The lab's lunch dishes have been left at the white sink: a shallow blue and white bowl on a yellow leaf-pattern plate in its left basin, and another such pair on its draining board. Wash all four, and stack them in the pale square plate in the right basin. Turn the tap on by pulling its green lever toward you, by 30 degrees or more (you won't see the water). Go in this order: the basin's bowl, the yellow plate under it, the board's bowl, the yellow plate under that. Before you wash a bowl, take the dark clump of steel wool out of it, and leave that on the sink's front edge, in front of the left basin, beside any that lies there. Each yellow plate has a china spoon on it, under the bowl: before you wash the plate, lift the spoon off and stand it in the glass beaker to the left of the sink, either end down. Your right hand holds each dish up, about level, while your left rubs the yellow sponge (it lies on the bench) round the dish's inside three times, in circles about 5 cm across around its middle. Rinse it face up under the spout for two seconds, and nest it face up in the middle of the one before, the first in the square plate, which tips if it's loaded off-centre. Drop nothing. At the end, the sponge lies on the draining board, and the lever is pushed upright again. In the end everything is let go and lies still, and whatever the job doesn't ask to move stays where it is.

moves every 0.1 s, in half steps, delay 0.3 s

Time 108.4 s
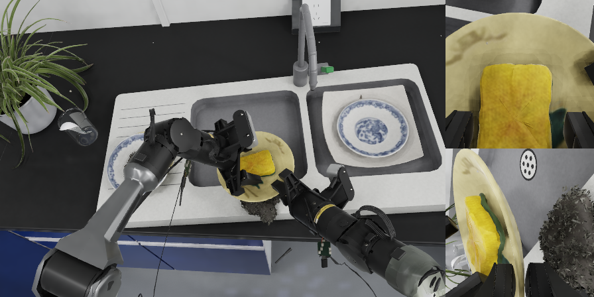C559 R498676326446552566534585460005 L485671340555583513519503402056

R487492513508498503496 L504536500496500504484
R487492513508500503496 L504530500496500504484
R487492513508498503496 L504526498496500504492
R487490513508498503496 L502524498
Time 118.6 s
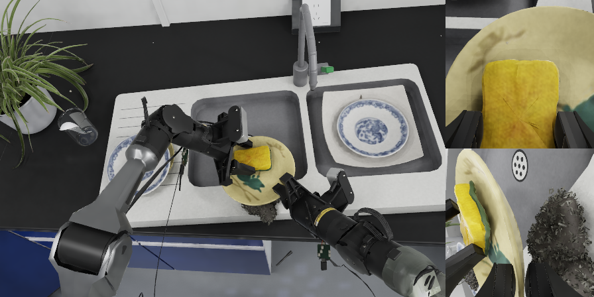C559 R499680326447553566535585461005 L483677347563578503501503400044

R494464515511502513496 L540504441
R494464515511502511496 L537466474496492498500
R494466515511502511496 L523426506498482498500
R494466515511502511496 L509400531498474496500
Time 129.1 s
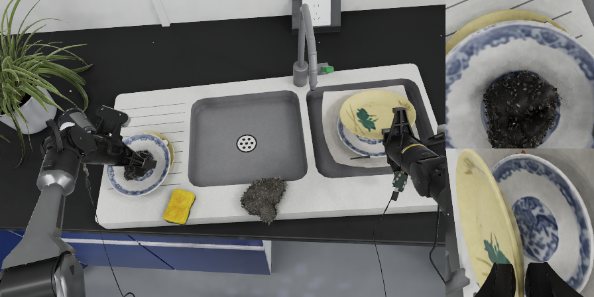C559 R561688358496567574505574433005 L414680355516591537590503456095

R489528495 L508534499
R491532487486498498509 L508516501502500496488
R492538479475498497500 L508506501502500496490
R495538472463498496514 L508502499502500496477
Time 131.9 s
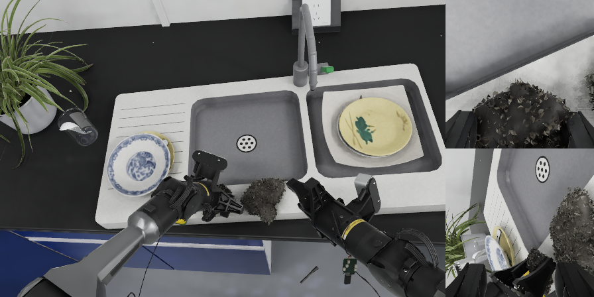C559 R507666319445545570528589465042 L463695332517592537590501457050

R494530497495498494500
R494530499495498494500 L502480504
R494530499495498494500 L505456506504502502500
R494530497494498497500 L492418505506494497500
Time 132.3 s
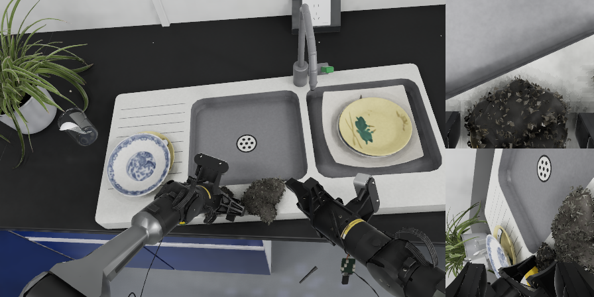C559 R506666319445544571528590466042 L463697332517591537590501456072

R494528497495498494500 L482388502507486491500
R494528497496498496500 L457392493509464477500
R494530497495498494500 L436410485510442465500
R494530497493498495500 L421438479509426455500
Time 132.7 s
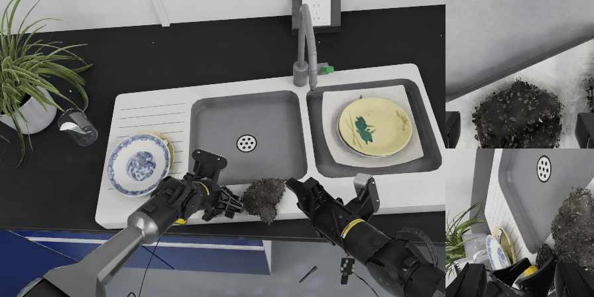C559 R506666319445544571528590465042 L463691332517591538591500458072

R494530497493498495500 L415460477508418449500
R494530497493498495500 L416474483512416444500
R494532497493498495500 L419480491516416442500
R494532497493498495500 L419488497516416442492
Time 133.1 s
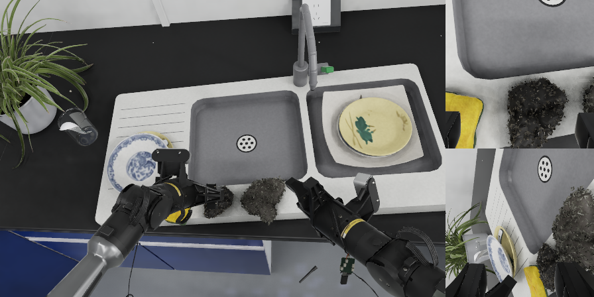C559 R506666319445544571528590466042 L453677328520585549598484488072

R494532497493498495500 L420492503518418442492
R494532497493498495500 L420502507517418440486
R493532495493498495500 L421508511519420439490
R496526496496498496500 L421512513519420439485
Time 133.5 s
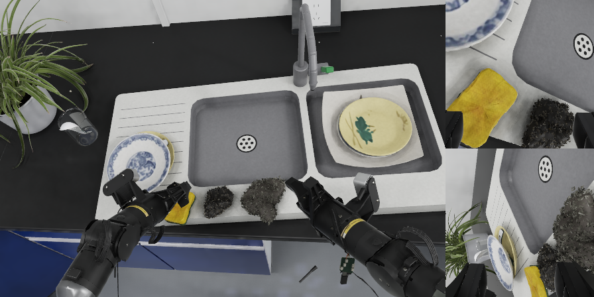C559 R506666319445544571528590466042 L439675324517575564583455532067

R498516496 L419514515519422439489
R500514496 L428534520518430444488
R500514496 L436554525515438450493
R500514496 L457556527511460469500
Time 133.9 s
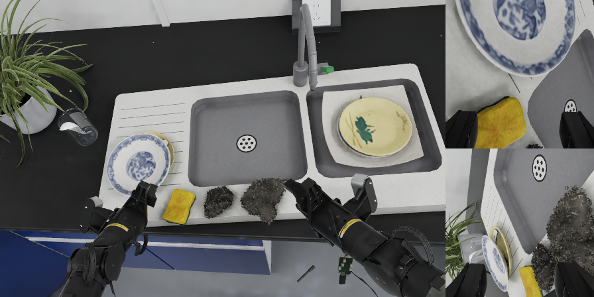C559 R506668319445546570529589464042 L427679323506566575541430559048

R502514496 L475548525506480483500
R502514496 L488526519506494495500
R500514496 L496510517
R500514496 L500502514502504502500
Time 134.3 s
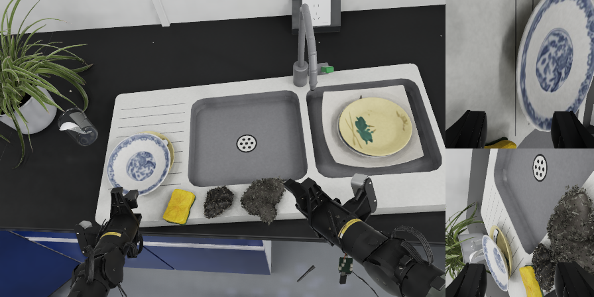C559 R506668319445546570529589465042 L419687324496561579501421562039

R500514496 L501500512
R500514496 L501500512
R500514496 L501500512
R502514498 L501500512
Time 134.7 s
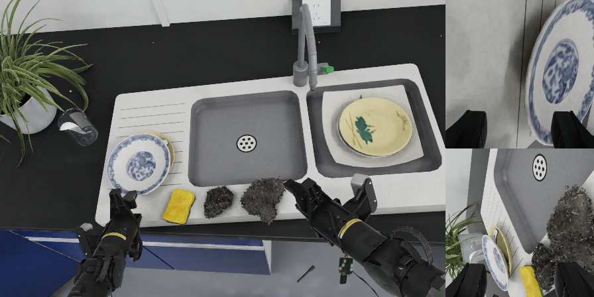C559 R506668319445546570529589465042 L418689325495561579498421561039

R502514498 L501500512
R500514496 L501500512
R500514496 L501498512
R500514496 L499494510
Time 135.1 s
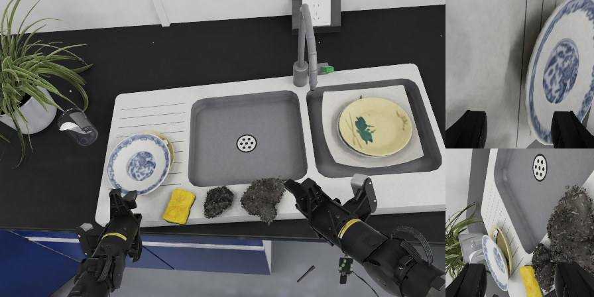C559 R506668319445546570529589465042 L418689325495561579498421561039

R500514496 L499494508
R500514496 L501494508
R500514496 L501494508
R502514496 L501494508
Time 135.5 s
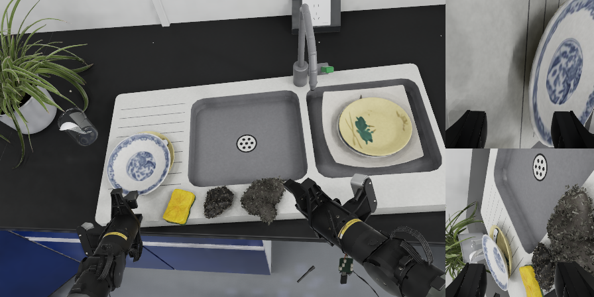C559 R506668319445546570529589465042 L418690325496561579499421561039

R502514498 L501494508
R502514498 L501494508
R500514496 L501494508
R500514496 L501494508
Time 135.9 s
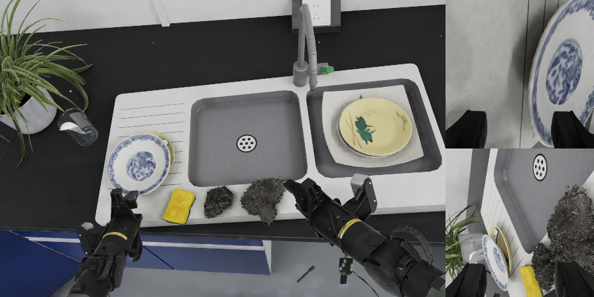C559 R506668319445546570529589465042 L417690325495561579499421561039

R500514496 L501494508
R500514496 L501494506
R500514496 L500496504
R502514496
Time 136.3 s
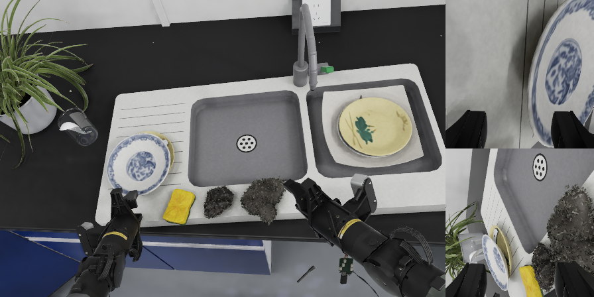C559 R506668319445546570529589465042 L418690326496561579499421561039

R502514498
R502514498
R500514496 L503504512504502500500
R500514496 L504510520508504499500
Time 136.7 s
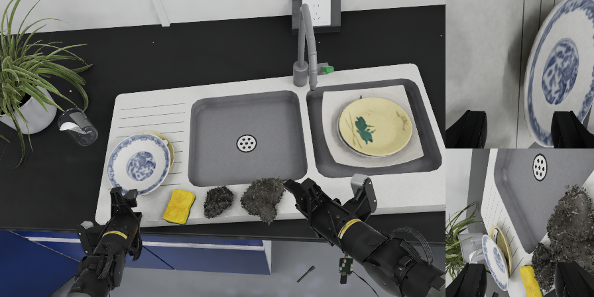C559 R506668319445546570529589465042 L418690326496561579499420561039

R500514496 L504514534516504500500
R500514496 L502518540520502500500
R500514496 L502518534518502502500
R502514496 L499514528516498500500
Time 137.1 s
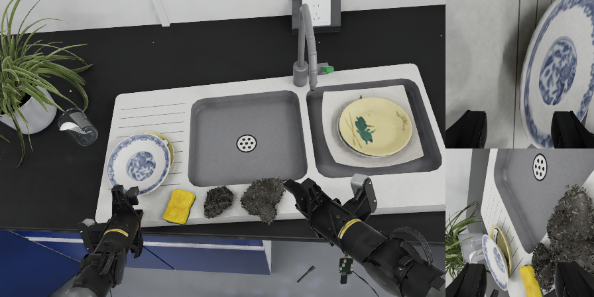C559 R506668319445546570529589465042 L418690328496559581499419559039

R502514498 L500506514510498501477
R502514498 L500502504506500499477
R500514496 L504500496502500500472
R500514496 L503500494502500500482
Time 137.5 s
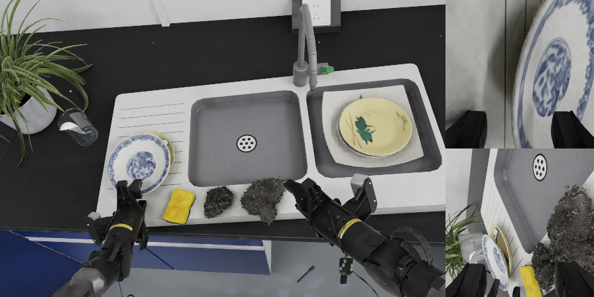C559 R506668319445546570529589465042 L418694335497551586500414551034

R500514496 L503500494502500500493
R500514496 L505506491498502500494
R500514496 L504468500506502501494
R502514496 L503430510516502502494
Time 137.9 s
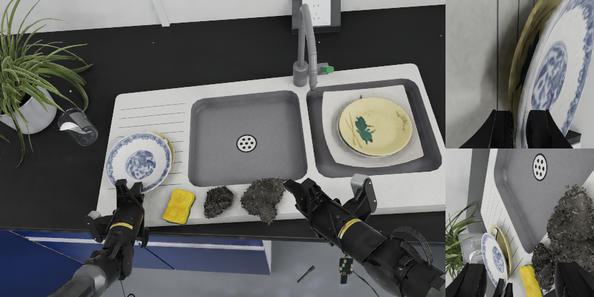C559 R506668319445546570529589465042 L417693336497548588499412548007

R502514496 L515410504516504502494
R502514498 L529390505520508502495
R500514496 L566404495520520500495
R500514496 L593426486520530500495
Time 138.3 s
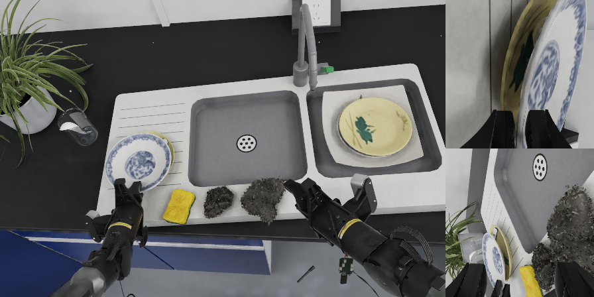C559 R506668319445546570529589465042 L418690336496548588500412548006

R500514496 L616442479520538498495
R502514498 L626450476518542496495
R502514498 L636446477518546496495
R500514496 L642442478515548494495
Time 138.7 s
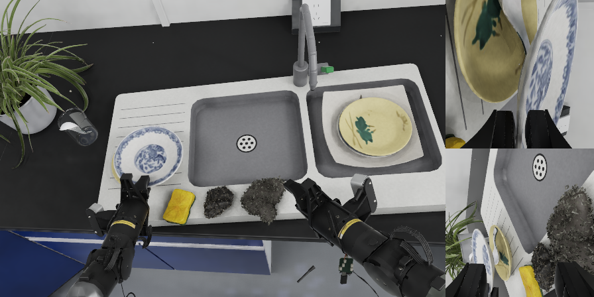C559 R506668319445546570529589465042 L426682335505544589505410544006

R500514496 L648442477513548492495
R500514496 L650442477513548492495
R500514496 L646444476513544492495
R500514496 L640448474511542493495
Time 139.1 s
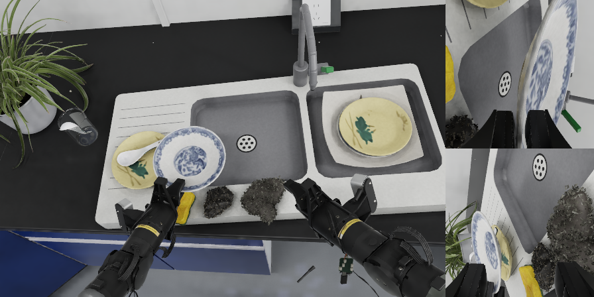C559 R506668319445546570529589465042 L449679330530543585516410539006

R502514498 L608450480511532495495
R502514498 L581452487511522493495
R500514496 L545456493511512493495
R500514496 L524460499511506491495
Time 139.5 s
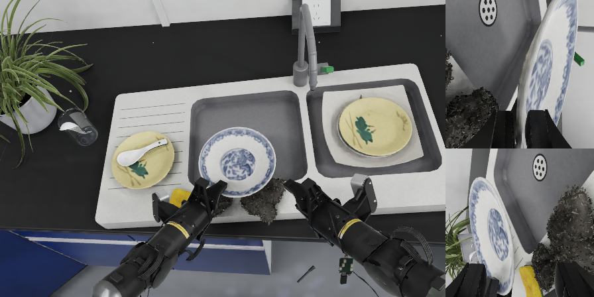C559 R506668319445546570529589465042 L471675326551542575525409533006

R500514496 L512460503511502491495
R502514498 L510460503511502491495
R502514496 L510458503511502491495
R500514496 L510458503511502491495
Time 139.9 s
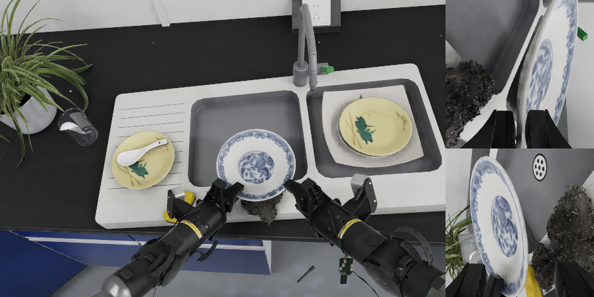C559 R506668319445546570529589465042 L478675324556542571528409532006

R500514496 L510458503511502491495
R500514496 L510458503513502491495
R500514496 L510458503513502491495
R502514498 L510458503513502491495
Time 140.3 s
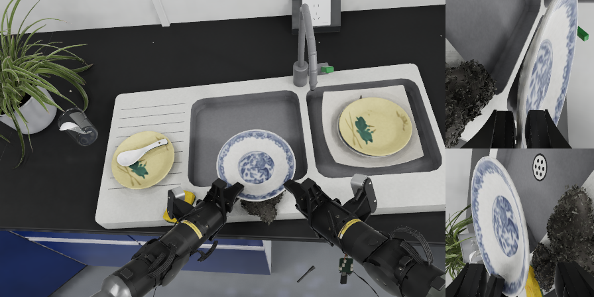C559 R506668319445546570529589465042 L478675324556543571528410532006

R502514498 L510458503513502491495
R500514496 L510458503513502491495
R500514496 L510458503513502489495
R500514496 L511458505513502489495
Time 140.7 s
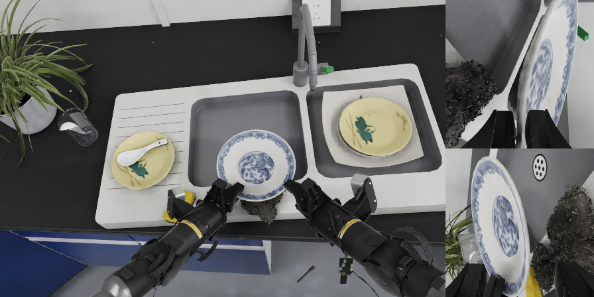C559 R506668319445546570529589465042 L478675324556543571529410532006

R500514496 L510458503511502489495
R500514496 L508458503511502491495
R502514498 L508456503513502491495
R502514498 L509456505513502491495
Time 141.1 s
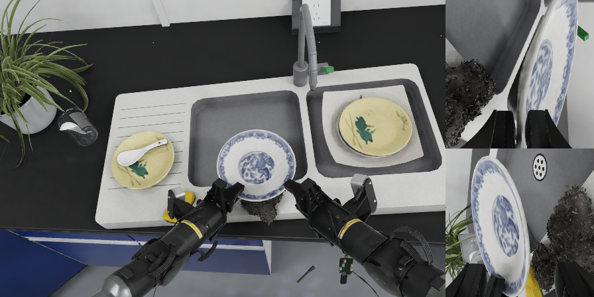C559 R506668319445546570529589465042 L478675324556543571528410532006

R502514498 L509456505513500491495
R500514496 L509456505513500491495
R500514496 L509456505513502491495
R500514496 L508456503513502489495
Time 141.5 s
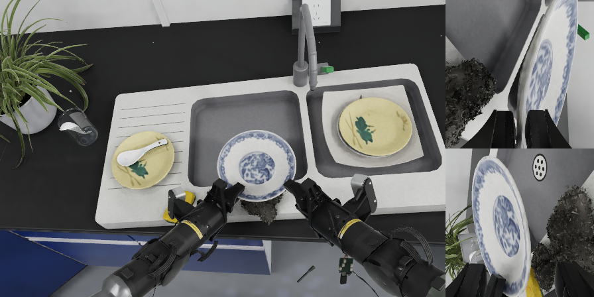C559 R506668319445546570529589465042 L478675324556543571529410532006

R500514496 L508456503513502489495
R500514496 L509456505513500489495
R500512498 L507456505513500491495
R500510498 L507456505513502491495
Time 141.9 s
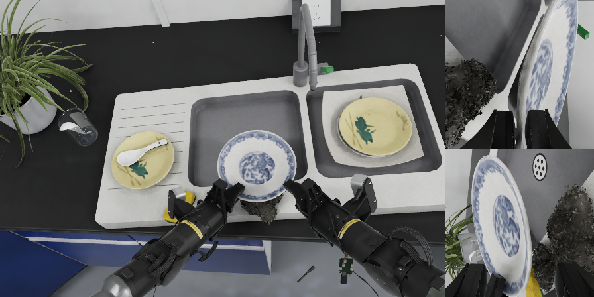C559 R506668319445546570529589465042 L478675324556543571529410532006

R502508498 L509456505513502491495
R502508498 L509456505513502489495
R502508498 L509456505513500489495
R500508498 L507456505513500491495
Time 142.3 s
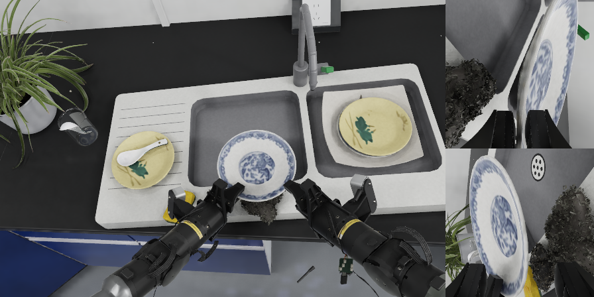C559 R506669319445546570529589464042 L478675324556543571529410532006

R494518503500500500500 L507456505513500491495
R489526509502500502500 L509456505513500491495
R480534520507500505495 L509456505513502489495
R473536525511498509495 L508456503513502491495
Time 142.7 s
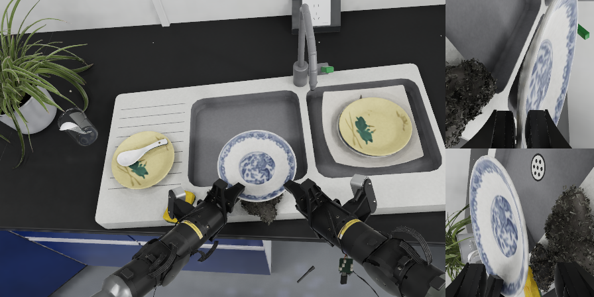C559 R506669319445546570529589464042 L478675324556543571529410532006

R473528525511498509494 L508456503513502489495
R476520521509498509500 L507456505513500491495
R485508510507498505464 L507456505513500491495
R492502503504498504465 L509456505513502491495
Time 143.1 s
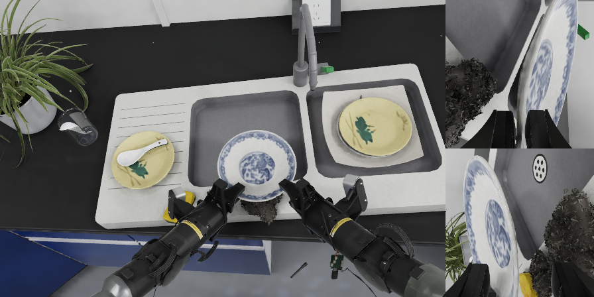C559 R503674323444542571527591468037 L478675324556543571529410532006

R498498498502498502481 L509456505513502489495
R500506496498498498495 L509452505513500487495
R499506494500498498495 L509452505513500487495
R499506494502496496495 L509452505513500487495
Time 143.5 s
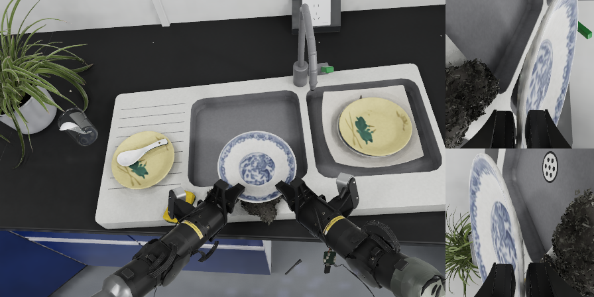C559 R500675325442537573523593471005 L478676324556544571530410532006

R499506494 L509452505513500487495
R499506494 L509452505513500487495
R499506494 L509452505513500487495
R499506494 L509452505513500487495
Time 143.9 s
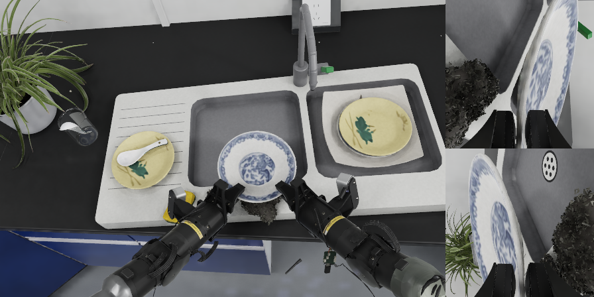C559 R500675325442537573522593470005 L478676324556544571530410532006

R496484498506496501495 L504472502507500491540
R490462501513496507495 L500496496500500498540
R492464501513498507495 L500502496498500500529
R494466503511498507495 L497512494494500505509
R494466503511500507495 L486508479494500505500
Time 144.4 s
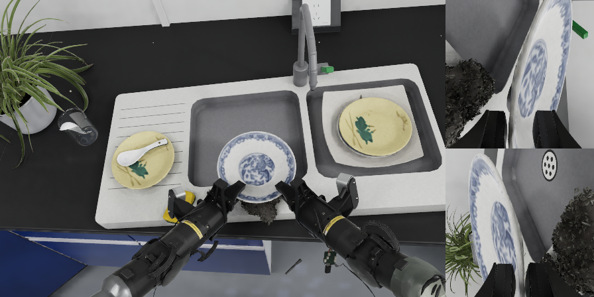C559 R500675325442537572523593471005 L478674324556541571528409530025

R494466503511500507495 L476504464494500505500
R494466503511500507495 L448504449496502523500
R496466504511500507495 L427506442498504538500
R496468504511500507495 L417520463502512568512
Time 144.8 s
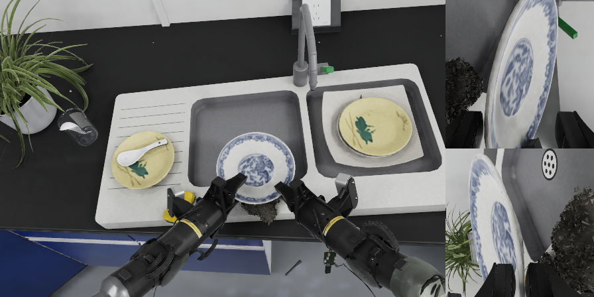C559 R500675325442537572523593471005 L478671324557539572526408529044

R496468502509500507495 L433536479497514567512
R496466502509500507495 L429544498500524587506
R496466502509500507495 L422550503495540601509
R496466502509500509495 L410562504491554616509
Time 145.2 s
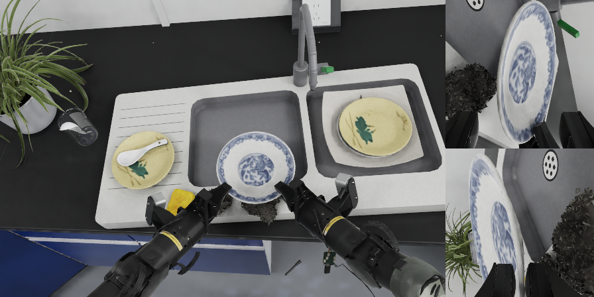C559 R500675325442537572524593472005 L469668317552546572543413524052

R496466502509500509495 L405568500485566616513
R496466504509500509495 L403572497480572609509
R496466502509500509495 L408582490482574595512
R494466503509500509495 L414592483483574580508
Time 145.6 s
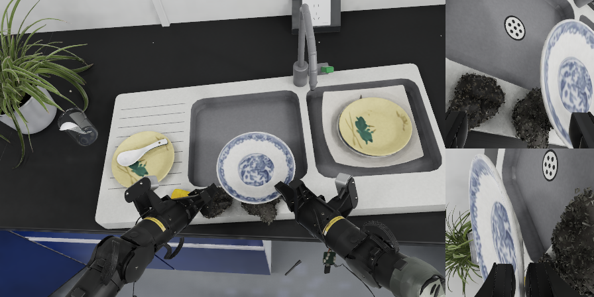C559 R500675325442537572524593472005 L456669321536566566584447507065

R494466503509498507495 L444590482484550552500
R494466503511498507495 L472586479483528528500
R494466503509500509495 L491568475481510510500
R494466503509500509495 L495552474482504504500
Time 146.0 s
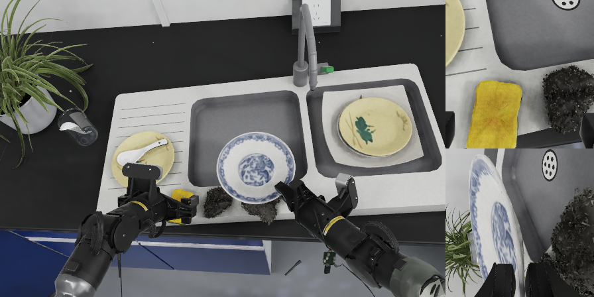C559 R500675325442537572524593472005 L441675325521580556596495472079

R496466502509500509495 L497540474482502502500
R496466502509500509495 L497538472482500500500
R496466502509500509495 L497538472480500500500
R494466503509500509495 L499538470480500500500
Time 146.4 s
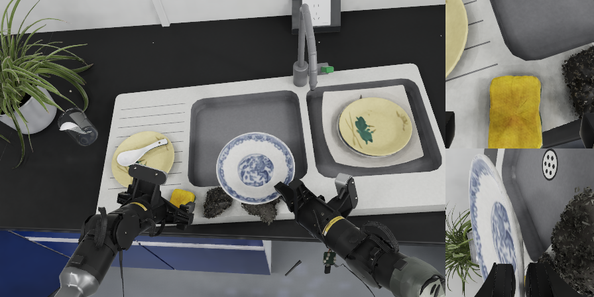C559 R500675325442537572524593472005 L439680325519582554593502465079

R494464503509500509495 L499538470480500500500
R496466502509500507495 L499538470480500500500
R496468504509500507495 L499538470480500502500
R496468504509500507495 L499538470480500502500
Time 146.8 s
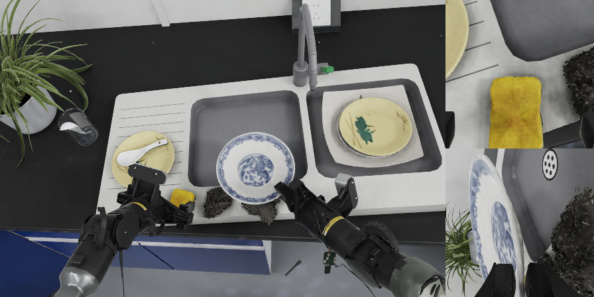C559 R500675325442537572524593472005 L439680325519582554594502465079

R496468502509500507495 L497538470480500502500
R496466502509500507495 L497538470480500502500
R496468502509500507495 L497538470480500502500
R496468504509500507495 L497538470480502502500
R496468504509500507495 L497538470480502502500
R496468502509500507495 L497538470480502502500
R496468502509500507495 L499538470480500502500
R496468502509500507495 L499538470480500500500
R496468504509500507495 L497538470480500500500
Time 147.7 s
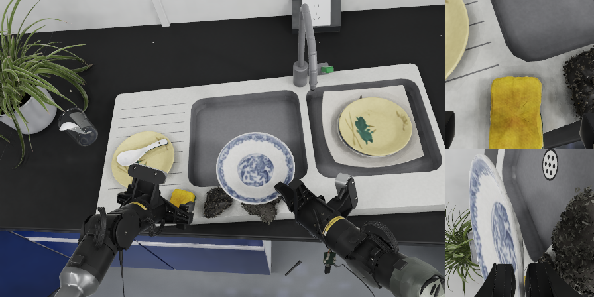C559 R500675325442537572524593472005 L439680325519582554594502465079

R496468504509500507495 L497538470480500502500
R496470502509500507495 L499538470480500502500
R496470502509500507495 L499538470480500502500
R496472502507500505495 L497538470480500502500
R498474502507500505495 L497538470480502502500
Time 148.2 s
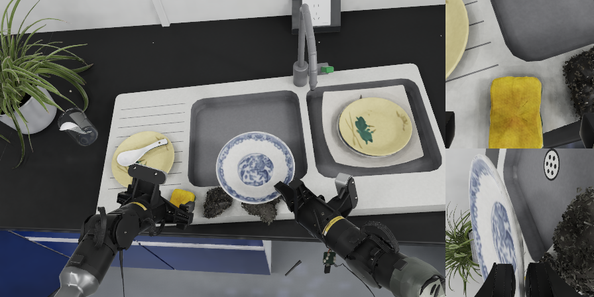C559 R499675325441536572523593472005 L439680325519582554594502465079

R498474502507500505495 L497538470480502502500
R498474502507500505495 L497538470482502502500
R498474502507500505495 L497554470478500502500
R498474502507500505495 L497568470474500503500
R498476502507500505495 L497588470472500503500
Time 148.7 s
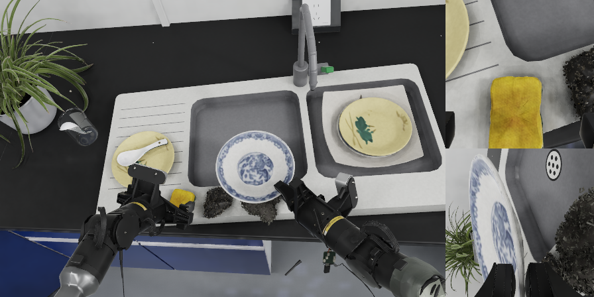C559 R499675325441536573523593473005 L439680325519582554594502465079

R498482502504500504495 L495600470472500503500
R498488502 L495604470472500503500
R498492502 L496600468474500503500
R498494500 L496584466476500503491
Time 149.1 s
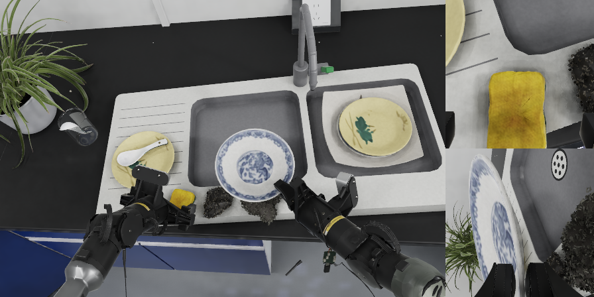C559 R499673325441534573522594474005 L438686326518584552594502465079

R498494500 L498572464478500500491
R498494500 L498554464480500500466
R498494502 L498542462482500500470
R500494502 L498536462482500500484
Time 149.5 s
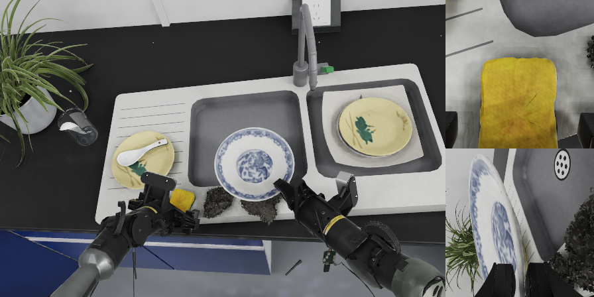C559 R499672325441533573521594475005 L438696326517586548594501465073

R500494502 L498536460480500500495
R498494500 L498534460480502500495
R498496500 L498534460480502500500
R498496500 L500534460480502500506
